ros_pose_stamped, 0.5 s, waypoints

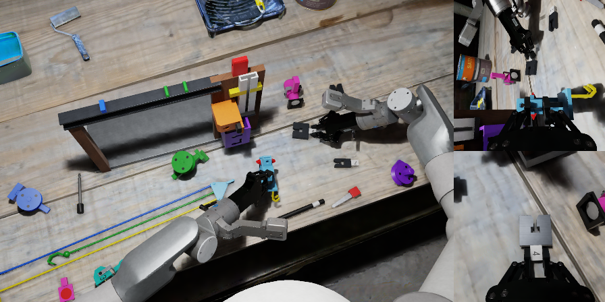R 517 -358 18, 31 62 -72, 89 -45 0, 16. L 402 -161 116, 42 -82 -39, -53 12 -84, 16. Camera 119 34 1067, 37 -12 -92, -31 -95 0
right_pose: {position: {x: 0.5173, y: -0.3577, z: 0.0181}, orientation: {x: -0.790, y: -0.486, z: -0.319, w: 0.195}}
right_gripper: {position: 0.0158}
left_pose: {position: {x: 0.4018, y: -0.1609, z: 0.1155}, orientation: {x: -0.363, y: 0.749, z: -0.554, w: 0.011}}
left_gripper: {position: 0.0159}

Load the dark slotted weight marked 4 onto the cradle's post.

right_pose: {position: {x: 0.5179, y: -0.3562, z: 0.0181}, orientation: {x: -0.789, y: -0.486, z: -0.320, w: 0.195}}
right_gripper: {position: 0.0000}
left_pose: {position: {x: 0.4020, y: -0.1608, z: 0.1155}, orientation: {x: -0.363, y: 0.749, z: -0.554, w: 0.011}}
left_gripper: {position: 0.0000}
